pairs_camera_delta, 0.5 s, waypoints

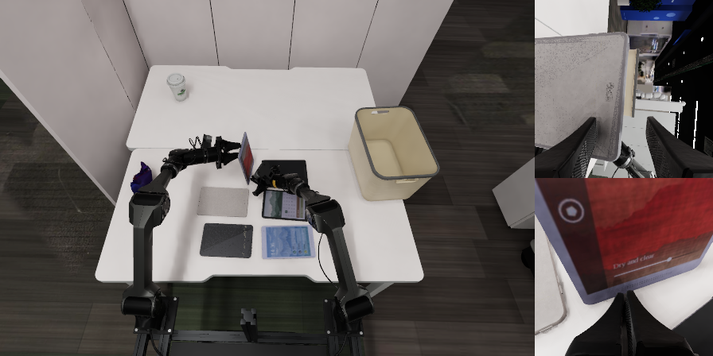R -60 3 1287, -72 -7 69, 52 -70 48, 2. L -114 -105 1130, 94 -18 29, 14 -58 -80, 48. Camera 1096, 2 -54 -84

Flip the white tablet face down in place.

R: rotation rx=-0.7 ry=-0.1 rz=-0.4 grip=+1 | L: position x=-5 y=-2 z=+3 rotation rx=-1.5 ry=-1.3 rz=-1.5 grip=-1
